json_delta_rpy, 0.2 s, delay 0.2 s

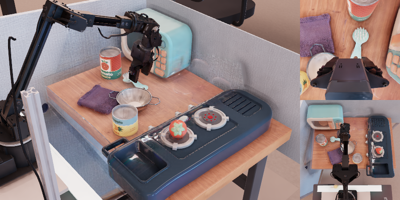R 386 40 62, -11 23 -97, 97 24 -5, 46. Camera -195 -722 648, 52 63 -58, 77 -63 0

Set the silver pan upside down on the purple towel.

{"arm": {"position": {"x": -3.5, "y": -20.4, "z": 0.2}, "rotation": {"roll": 6.1, "pitch": 1.8, "yaw": 4.7}, "grip": 0.98}}
